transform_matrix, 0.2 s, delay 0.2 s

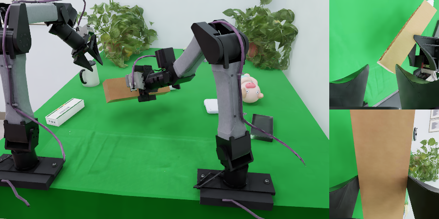R 373 38 134, 31 87 -39, 45 23 86, 83. L 383 204 215, 37 -54 -76, -6 -83 56, 51. Camera -600 -190 584, 87 11 -49, 12 -99 -1
right matrix: -0.839 0.449 0.307 0.373 0.439 0.227 0.870 0.038 0.321 0.864 -0.387 0.134; gripper: 0.083
left matrix: 0.928 -0.056 0.369 0.383 0.165 -0.826 -0.539 0.204 0.335 0.561 -0.757 0.215; gripper: 0.051

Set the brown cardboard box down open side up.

right matrix: -0.923 0.223 0.312 0.386 0.345 0.129 0.930 0.018 0.167 0.966 -0.196 0.165; gripper: 0.043
left matrix: 0.957 -0.049 0.287 0.405 0.194 -0.627 -0.754 0.149 0.217 0.777 -0.591 0.188; gripper: 0.050
